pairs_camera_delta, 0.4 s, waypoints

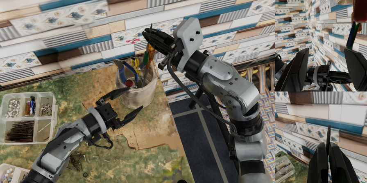R 22 -122 553, -79 -56 25, 61 -69 38, 3. L -12 18 632, 78 -48 41, -58 -80 16, 50. Camera 828, 0 -37 -93

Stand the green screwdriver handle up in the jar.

R: position x=+2 y=-3 z=-3 rotation rx=+0.5 ry=+0.1 rz=+0.6 grip=-3 | L: position x=-2 y=-2 z=+0 rotation rx=+0.8 ry=-0.2 rz=-0.5 grip=+1
